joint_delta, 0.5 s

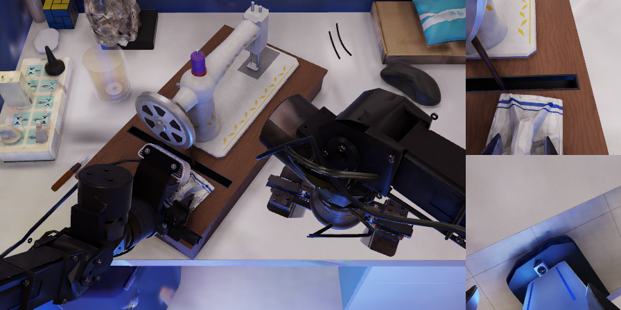R joints 33 89 86 -81 14 69, 262 -173 173, 18 -14 -97, -58 -82 1, 79. L joints -30 104 55 18 9 9, 400 13 74, 60 -61 -53, -71 -70 1, 30. Camera 0 0 745, 56 -10 -82, -18 -98 -1

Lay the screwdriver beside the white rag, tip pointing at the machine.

R500500500500500500501 L595424535336565553499
